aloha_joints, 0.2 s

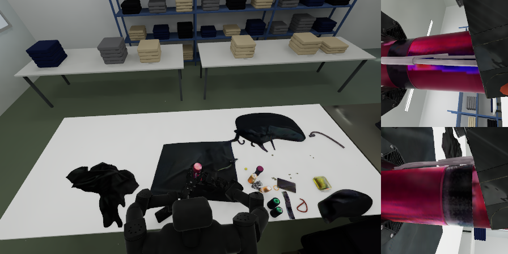R joints -37 -39 79 -62 -52 -33 28, 495 -53 75, 43 88 -21, 90 -44 0, 68. L joints -52 20 -109 -76 -144 45 -57, 501 -80 218, 86 -46 23, 47 88 1, 64. Camera -72 -8 1350, 65 -2 -76, -6 -100 -2
[-0.914, 0.358, -1.902, -1.323, -2.520, 0.792, -0.995, 0.59, -0.642, -0.681, 1.387, -1.087, -0.899, -0.579, 0.482, 0.63]

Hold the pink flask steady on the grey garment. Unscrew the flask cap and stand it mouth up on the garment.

[-0.863, 0.296, -1.838, -1.340, -2.585, 0.664, -1.198, 0.40, -0.642, -0.681, 1.387, -1.087, -0.899, -0.579, 0.482, 0.40]
